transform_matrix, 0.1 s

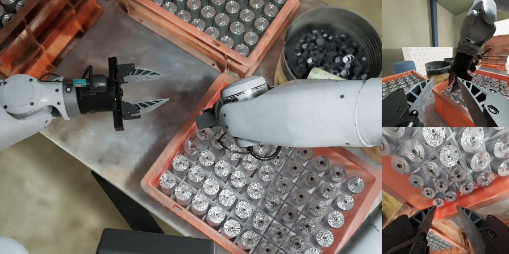R 374 -66 142, 32 15 -94, -45 89 -1, 42. L 367 56 243, 26 -97 -6, -97 -26 0, 47. Camera 69 -32 999, 29 3 -96, 11 -99 0
right matrix: -0.833 -0.452 0.318 0.374 -0.426 0.892 0.152 -0.066 -0.353 -0.009 -0.936 0.142; gripper: 0.042
left matrix: 0.011 -0.967 0.256 0.367 -0.054 -0.257 -0.965 0.056 0.998 -0.004 -0.055 0.243; gripper: 0.047

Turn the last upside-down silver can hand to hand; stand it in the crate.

right matrix: -0.834 -0.442 0.331 0.385 -0.414 0.897 0.154 -0.105 -0.365 -0.009 -0.931 0.189; gripper: 0.040
left matrix: 0.011 -0.967 0.256 0.367 -0.054 -0.256 -0.965 0.056 0.998 -0.004 -0.055 0.243; gripper: 0.048
